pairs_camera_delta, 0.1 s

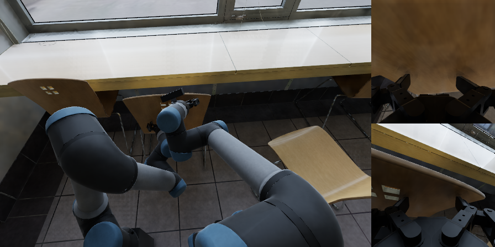R 0 -92 812, 20 -29 94, 91 -30 -28, 85. L -153 5 983, -30 -36 88, 92 14 37, 85. Camera 600, -2 -65 -76

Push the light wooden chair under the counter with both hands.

R: position x=+1 y=-17 z=+17 rotation rx=-0.2 ry=+0.1 rz=+0.0 | L: position x=+0 y=-18 z=+16 rotation rx=+0.0 ry=+0.1 rz=+0.1
